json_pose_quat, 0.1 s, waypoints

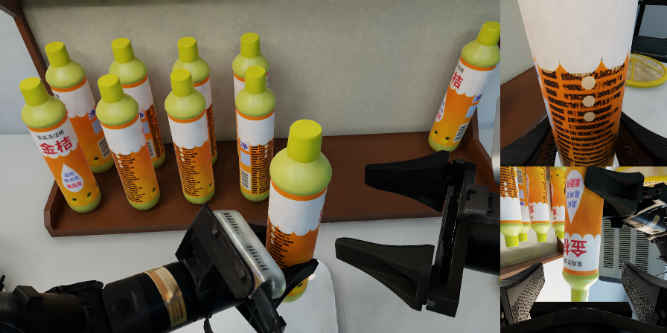R 241 -65 262, 42 89 -19, -90 43 3, 83. L 265 -9 161, 48 -84 -25, -87 -50 0, 42. Camera 22 32 550, 69 0 -72, -1 -100 -1
{"right": {"position": [0.241, -0.065, 0.262], "rotation": [0.534, -0.402, 0.657, 0.349], "gripper": 0.083}, "left": {"position": [0.265, -0.009, 0.161], "rotation": [0.307, 0.684, -0.395, 0.531], "gripper": 0.042}}

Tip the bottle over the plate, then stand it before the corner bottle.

{"right": {"position": [0.241, -0.064, 0.268], "rotation": [0.544, -0.401, 0.652, 0.344], "gripper": 0.084}, "left": {"position": [0.264, -0.013, 0.183], "rotation": [0.327, 0.657, -0.387, 0.558], "gripper": 0.000}}
